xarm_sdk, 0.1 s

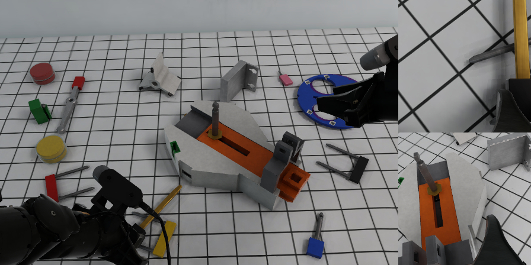R 409 -153 180, 56 63 -53, 65 -74 -19, 41. L 260 168 22, 37 -32 -87, -63 -77 2, 24. Camera 17 48 581, 64 1 -77, -1 -100 -2
right.set_servo_cartesian([409.0, -153.4, 180.4, -160.1, -55.4, 24.8])
right.set_gripper_position(347)
left.set_servo_cartesian([259.9, 167.9, 22.4, 178.7, -29.4, -38.6])
left.set_gripper_position(203)

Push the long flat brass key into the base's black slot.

right.set_servo_cartesian([408.9, -153.3, 180.3, -160.1, -55.4, 25.0])
left.set_servo_cartesian([269.2, 164.8, 28.2, 180.0, -30.9, -39.3])
left.set_gripper_position(0)
